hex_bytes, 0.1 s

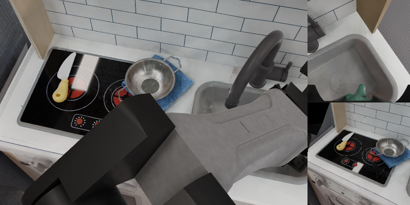R 220 569 217, 36 86 37, 72 0 -69, 48. Camera 597, 0 88 48, 100 0 0

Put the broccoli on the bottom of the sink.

7C97EB8988008008006FD
